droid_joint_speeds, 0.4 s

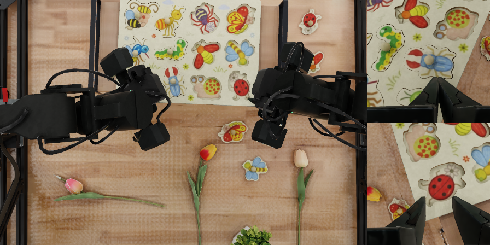R joints -8 76 61 -43 5 9, 70 -131 191, 18 51 -84, 94 -35 -1, 26. L joints 4 89 69 -36 -15 -15, 73 67 190, 30 -53 -79, -90 -43 -5, 0. Camera 3 5 871, 1 1 -100, 0 -100 -1

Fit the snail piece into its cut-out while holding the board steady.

[0.63, -0.09, -0.19, -0.21, 0.29, 1.00, 0.68, -0.09, -0.13, -0.44, 0.49, -0.15, -0.20, 1.00]
